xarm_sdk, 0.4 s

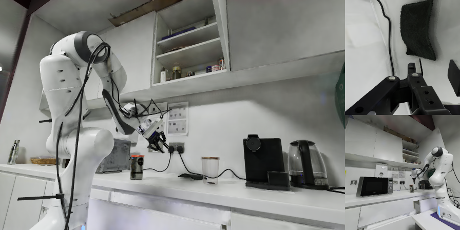R 507 -48 576, 64 -43 -63, -52 35 -77, 34. Camera -373 -580 529, 85 47 25, 48 -88 3
arm.set_servo_cartesian([506.8, -48.0, 576.2, -129.3, 0.2, -123.9])
arm.set_gripper_position(326)

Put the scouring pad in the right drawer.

arm.set_servo_cartesian([590.3, -108.6, 502.7, -127.7, -0.1, -121.4])
arm.set_gripper_position(332)
